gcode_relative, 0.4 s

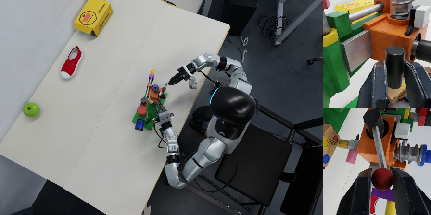R 287 -67 173, 47 82 -33, 18 27 94, 17. L 298 48 145, 76 -65 -7, -65 -76 -5, 15. Camera 156 274 1159, 11 -21 -97, -88 -47 0

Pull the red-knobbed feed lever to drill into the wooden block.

T1 G91 G1 X-1.3 Y-0.4 Z0.3 A0.0 B0.1 C-0.2 S14.8
T2 G91 G1 X-0.2 Y0.8 Z-1.2 A0.1 B0.4 C0.1 S12.2
